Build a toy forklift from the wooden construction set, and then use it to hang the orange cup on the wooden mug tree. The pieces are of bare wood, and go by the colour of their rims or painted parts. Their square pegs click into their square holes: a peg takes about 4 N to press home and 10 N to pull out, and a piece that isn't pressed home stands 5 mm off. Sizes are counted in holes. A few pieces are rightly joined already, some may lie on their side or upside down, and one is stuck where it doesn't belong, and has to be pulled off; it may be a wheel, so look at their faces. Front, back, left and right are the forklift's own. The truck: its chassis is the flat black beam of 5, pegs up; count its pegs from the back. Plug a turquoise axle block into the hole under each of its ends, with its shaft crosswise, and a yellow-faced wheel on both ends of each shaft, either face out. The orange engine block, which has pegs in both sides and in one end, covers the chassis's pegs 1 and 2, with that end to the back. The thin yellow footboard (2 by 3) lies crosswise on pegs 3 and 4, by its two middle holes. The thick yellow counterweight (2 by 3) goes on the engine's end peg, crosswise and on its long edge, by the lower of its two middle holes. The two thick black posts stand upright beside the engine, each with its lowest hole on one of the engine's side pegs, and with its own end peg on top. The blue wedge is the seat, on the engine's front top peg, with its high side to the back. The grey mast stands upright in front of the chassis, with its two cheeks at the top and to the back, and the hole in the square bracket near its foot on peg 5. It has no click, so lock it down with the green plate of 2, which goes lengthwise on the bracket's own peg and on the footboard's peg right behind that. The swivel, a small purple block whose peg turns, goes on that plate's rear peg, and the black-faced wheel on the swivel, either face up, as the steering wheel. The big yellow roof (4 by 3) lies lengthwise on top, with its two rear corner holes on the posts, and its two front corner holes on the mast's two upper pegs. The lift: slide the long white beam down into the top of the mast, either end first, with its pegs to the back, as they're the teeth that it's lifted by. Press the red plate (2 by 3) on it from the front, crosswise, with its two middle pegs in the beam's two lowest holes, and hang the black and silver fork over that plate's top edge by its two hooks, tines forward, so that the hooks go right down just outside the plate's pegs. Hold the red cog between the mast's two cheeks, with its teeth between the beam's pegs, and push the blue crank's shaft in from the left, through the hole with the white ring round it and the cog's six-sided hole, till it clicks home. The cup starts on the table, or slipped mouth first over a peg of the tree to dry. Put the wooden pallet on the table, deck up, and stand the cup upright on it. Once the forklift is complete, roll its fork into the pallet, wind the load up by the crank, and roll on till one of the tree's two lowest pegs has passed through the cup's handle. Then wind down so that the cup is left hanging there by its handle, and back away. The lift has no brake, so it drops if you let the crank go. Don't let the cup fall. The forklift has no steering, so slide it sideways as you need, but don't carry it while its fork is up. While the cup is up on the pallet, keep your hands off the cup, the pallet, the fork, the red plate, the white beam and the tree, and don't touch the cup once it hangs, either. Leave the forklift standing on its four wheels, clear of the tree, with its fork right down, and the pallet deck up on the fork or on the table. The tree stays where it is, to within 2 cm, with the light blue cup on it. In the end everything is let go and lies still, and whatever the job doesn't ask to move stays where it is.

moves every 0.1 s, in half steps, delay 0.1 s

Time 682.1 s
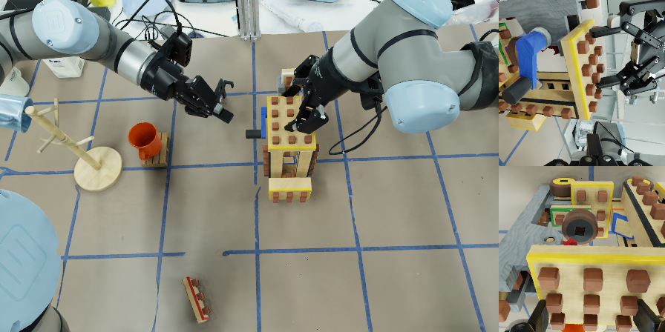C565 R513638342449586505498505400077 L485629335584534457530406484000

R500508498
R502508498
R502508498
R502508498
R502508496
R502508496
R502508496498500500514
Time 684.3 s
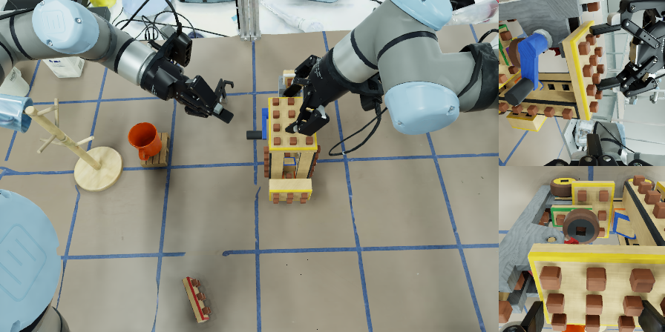C565 R513637342448586505498504400085 L485629335584534457530406484000

R500422502
R500452500
R500474500
R500486500
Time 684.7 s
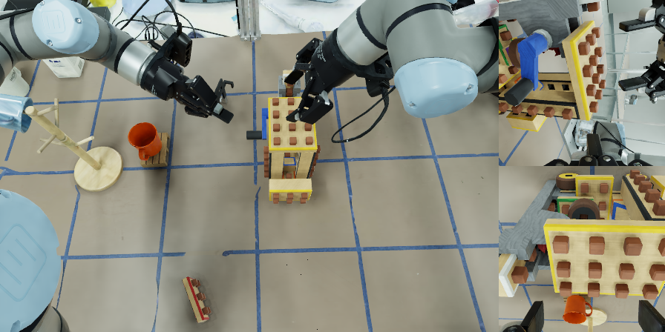C565 R513628342449586506498505400085 L485629335584534457530406484000

R500492500
R500496500
hold
hold
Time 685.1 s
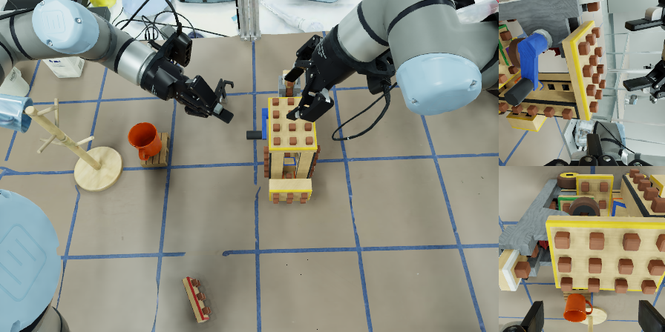C565 R513627342449586506498505400085 L485629335584534457530406484000

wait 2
L474486502510504502500
L404452505536512506500
L306406502572522515500
L318412502566520515500
L248382491588528527500
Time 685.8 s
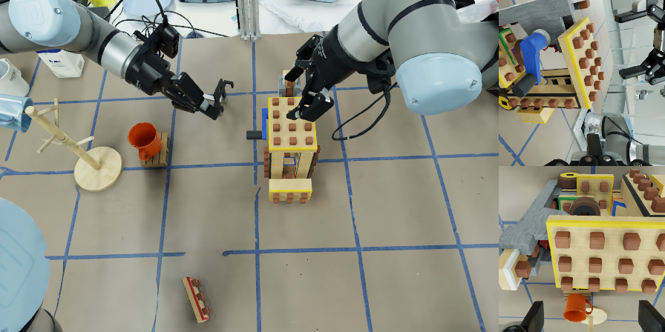C565 R513626342449586506498506400085 L475625335581541459531410470000

L304410490566522523500
L254388473578528535500
L312414476558522529500
L290404462562524537500
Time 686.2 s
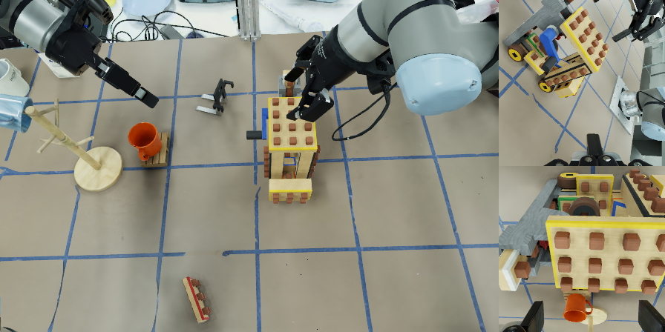C565 R513627342449586506498506400085 L448612334572561467535427441000

L318416462550522533500
L362436469538516526500
L410458479524510518500
L450476489514506510500
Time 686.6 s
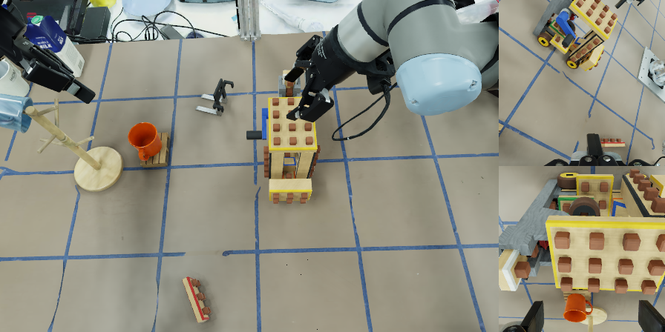C565 R513627342449586506498506400085 L427602330560576476537447424000

L474488494506502506500
L488494498
L494496500
L496498502
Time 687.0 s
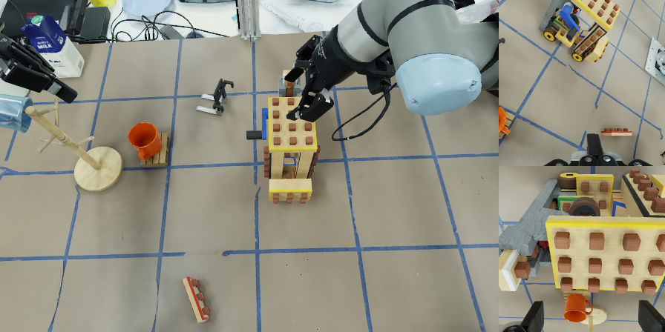C565 R513627342449586506498506400085 L422600328557579479537452421000

hold
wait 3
L484508496504502502500
L436522487514508514500
L368540469528516530500
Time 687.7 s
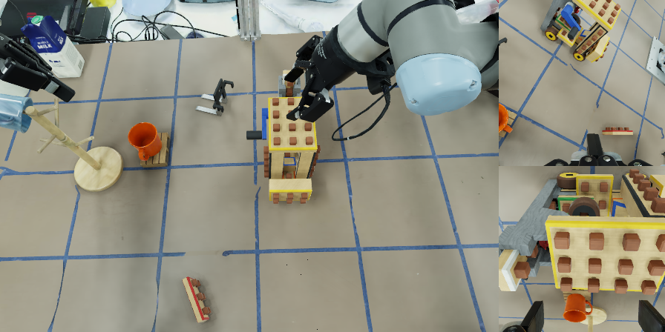C565 R513627342449586506498505400085 L421600329557580479538453420000

L293554446540524548500
L233562421547530566500
L277550432539524556500
L259546412535524564500
